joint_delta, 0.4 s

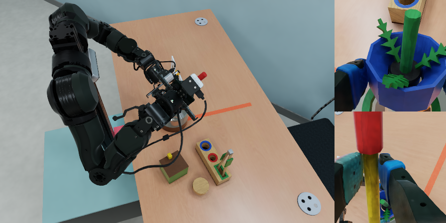R joints 9 34 14 125 76 -7 -65, 316 -124 376, 72 61 -32, 44 -77 -46, 10. L joints -31 -38 61 96 -32 -12 21, 307 -17 182, 44 -72 -53, -89 -42 -17, 50. Camera 122 -561 922, 15 55 -82, 96 -27 0

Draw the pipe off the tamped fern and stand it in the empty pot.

R396379548485471736639490 L500500500500500500500458
